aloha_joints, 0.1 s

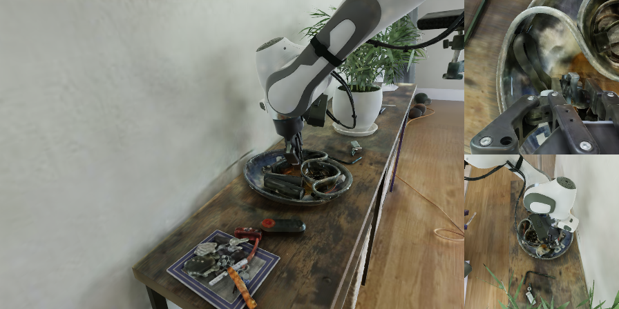R joints -13 48 -6 -86 -14 130 -20, 646 -254 35, -14 -24 -96, -24 95 -20, 31. Camera 370 433 421, 54 -72 -43, -82 -57 -7
[-0.219, 0.835, -0.099, -1.500, -0.242, 2.269, -0.350, 0.36]

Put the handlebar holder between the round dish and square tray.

[-0.216, 0.798, -0.094, -1.505, -0.235, 2.229, -0.358, 0.00]
